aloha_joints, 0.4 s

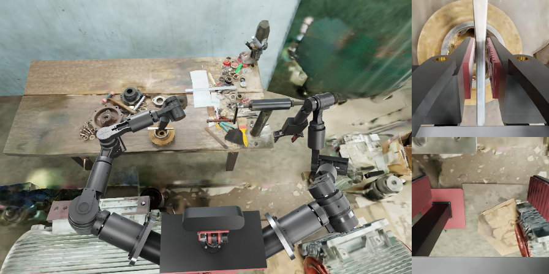R joints -69 61 127 -112 44 142 16, 450 -431 153, 3 1 -100, -2 -100 -1, 86. L joints 7 73 -20 -59 -66 98 -151, 593 258 101, 16 30 -94, 99 -6 15, 12. Camera -136 30 1343, 47 -3 -88, -4 -100 1
[0.126, 1.273, -0.343, -1.033, -1.150, 1.711, -2.636, 0.14, -1.205, 1.069, 2.208, -1.948, 0.772, 2.477, 0.284, 1.00]

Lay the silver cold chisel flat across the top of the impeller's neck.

[0.156, 1.275, -0.334, -1.039, -1.136, 1.682, -2.645, 0.00, -1.205, 1.069, 2.208, -1.948, 0.772, 2.477, 0.284, 1.00]
